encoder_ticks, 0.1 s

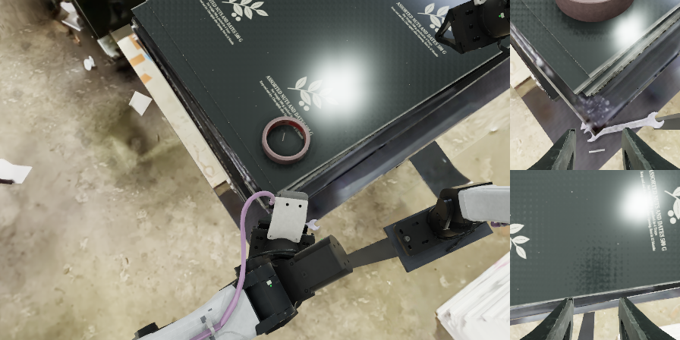R joints -12 74 90 -80 -6 -11, 272 -349 301, 45 2 -89, 2 -100 -1, 29. L joints -85 79 48 -32 -36 -46, 123 15 134, 62 -31 -72, -50 -87 -5, 30. Camera 25 106 814, 29 -12 -95, -39 -92 0
1911,2892,3072,1143,1974,1918,29,1076,2949,2594,1681,1636,1527,30

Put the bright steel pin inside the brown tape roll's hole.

1911,2892,3072,1143,1974,1918,30,1000,2936,2512,1712,1565,1433,32
